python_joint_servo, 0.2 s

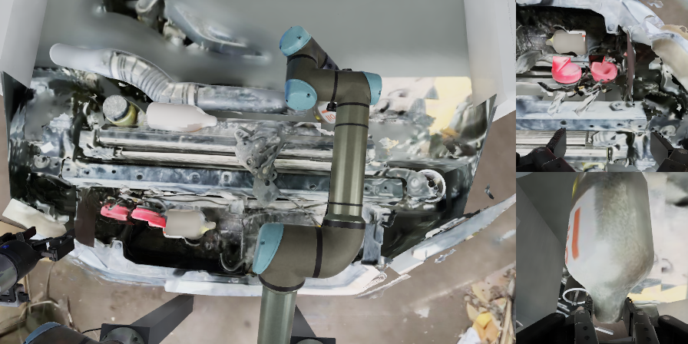R joints 88 -34 25 -70 -131 114, 796 -378 546, -16 -65 -74, 94 -33 8, 34. L joints 71 -127 113 -103 -82 -16, 367 358 709, 47 -1 -88, 1 100 0, 88. Camera 357 -122 1530, 21 2 -98, 6 -100 0
right.servo_j([1.536, -0.594, 0.441, -1.227, -2.293, 1.993])
right.gripper.move(0.034)
left.servo_j([1.245, -2.224, 1.974, -1.798, -1.439, -0.271])
left.gripper.move(0.088)

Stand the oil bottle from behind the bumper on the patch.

right.servo_j([1.564, -0.697, 0.668, -1.444, -2.378, 1.818])
right.gripper.move(0.000)
